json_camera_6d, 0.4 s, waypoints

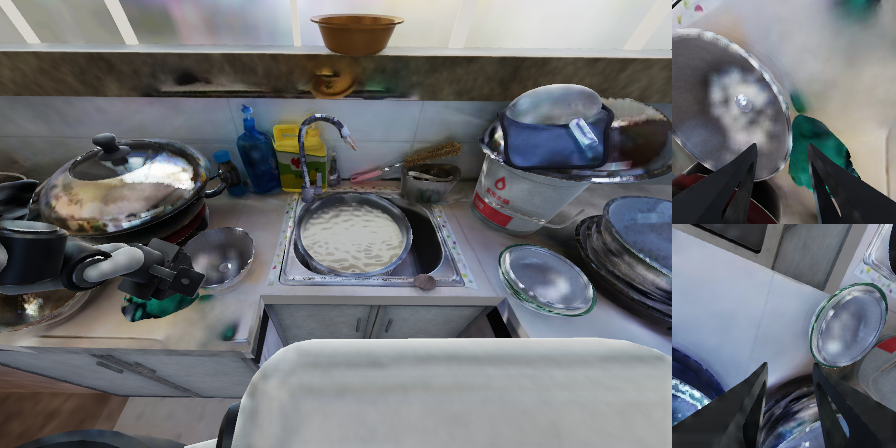R 499 166 329, -13 43 89, -32 -87 37, 40. L -326 118 503, 10 45 89, -33 86 -40, 45. Base. Camera 533, 1 -70 -72
{"right": {"position": [0.499, 0.166, 0.329], "rotation": [-0.937, 0.242, -0.252, -0.325, -0.869, 0.374], "gripper": 0.040}, "left": {"position": [-0.326, 0.118, 0.503], "rotation": [0.940, 0.251, -0.231, -0.327, 0.856, -0.401], "gripper": 0.045}, "base": [0.000, 0.000, 0.000]}

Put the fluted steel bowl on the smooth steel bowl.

{"right": {"position": [0.499, 0.166, 0.329], "rotation": [-0.938, 0.241, -0.251, -0.323, -0.869, 0.374], "gripper": 0.040}, "left": {"position": [-0.324, 0.120, 0.524], "rotation": [0.941, 0.248, -0.231, -0.323, 0.859, -0.397], "gripper": 0.045}, "base": [0.000, 0.000, 0.000]}
